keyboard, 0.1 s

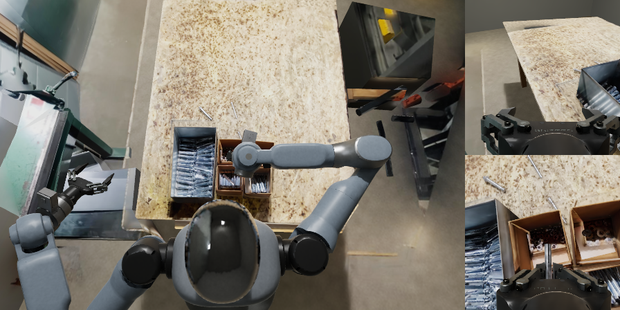R 21 1076 342, -11 95 28, 96 17 -20, 11. L -466 976 274, 30 56 77, 93 1 -37, 103. Camera 1248, 1 95 32, 100 -1 0

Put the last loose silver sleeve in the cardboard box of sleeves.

R> a8 f11 s20 q3 x11
